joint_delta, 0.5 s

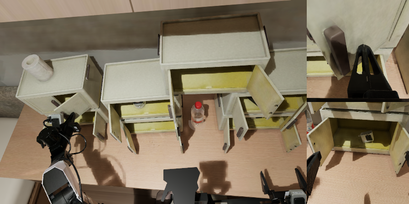R joints -1 0 -1 -3 2 -2, 131 -328 209, 100 1 -6, 1 -100 4, 111. L joints 33 96 -50 -35 -34 9, 424 474 272, 96 -5 -27, -6 -100 -1, 0. Camera 3 -5 1059, 49 12 -87, -3 -99 -16

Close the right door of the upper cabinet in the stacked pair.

L491576424499509490500
